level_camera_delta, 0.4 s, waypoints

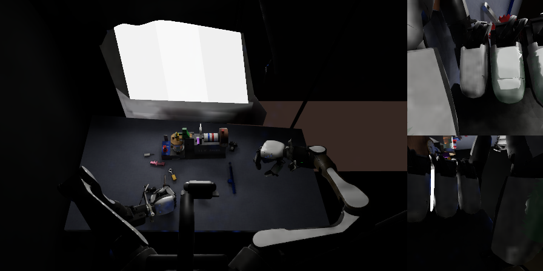R 270 964 482, -49 70 -51, 72 0 -69, 22, tips 29 98 70, 32 50 73, 19 75 5, 35 73 -7, 50 72 -24. L -171 1126 453, 3 86 52, 99 -7 7, 10, tips 39 -95 64, 37 -58 67, 19 -76 8, 34 -73 -5, 46 -74 -24. Camera 1137, 1 82 57, 100 -2 0

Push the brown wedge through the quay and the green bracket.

R500500500500500500506t500500500i500500500 L519380574507523455490t500500500m500500500
